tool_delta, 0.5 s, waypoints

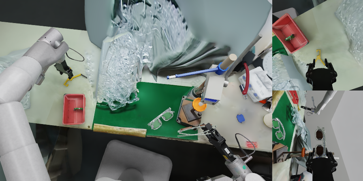R 256 740 78, -59 -8 80, 1 -100 -9, 46. L -350 942 365, -8 98 -18, -87 2 50, 44. Camera 1003, 0 96 29, 100 0 0

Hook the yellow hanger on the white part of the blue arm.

R500500500500500500454 L499505501498501500499
